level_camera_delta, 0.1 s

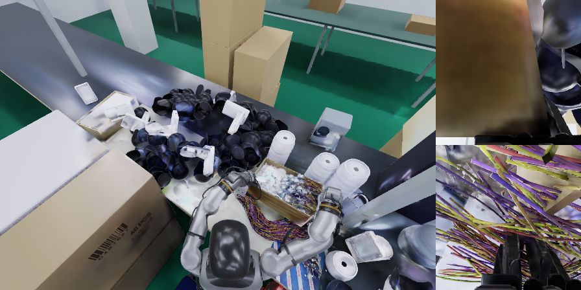R 454 848 337, 23 93 29, -88 8 46, 7. L 168 866 480, 44 74 50, -79 6 61, 8. Camera 1025, -1 78 62, 100 1 0

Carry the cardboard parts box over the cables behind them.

R503490509505499496493 L500480508507498499492
